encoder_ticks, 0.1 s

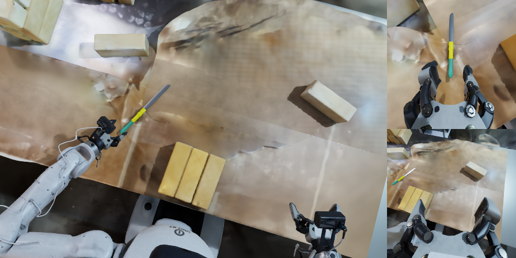R joints -17 11 76 -121 22 18 77, 354 -352 476, 80 21 -57, 25 -97 -1, 120. L joints 26 10 -5 -119 12 -6 -10, 402 368 118, 69 -34 -64, -45 -89 0, 55. Camera 412 31 1331, 6 2 -100, 28 -96 0
1857,2175,2917,667,2299,2247,2919,120,2345,2161,1993,699,2181,1980,1930,55

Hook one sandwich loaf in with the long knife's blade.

1857,2175,2917,667,2299,2247,2919,120,2353,2147,2002,711,2189,1984,1943,54
